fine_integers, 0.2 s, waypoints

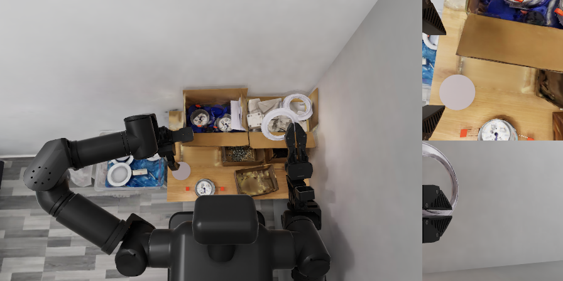R 367 -251 365, 87 13 47, 9 -99 10, 9. L 347 171 119, 5 -11 -99, -99 -13 -3, 99. Camera 59 19 1176, 31 1 -95, -1 -100 -1
36681,-25086,36522,-15903,-2051,-26673,882,34750,17128,11853,23159,-20376,1655,9863

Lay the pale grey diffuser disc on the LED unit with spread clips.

36683,-25079,36522,-15911,-2044,-26680,0,31383,16468,5865,21630,-22427,467,9584
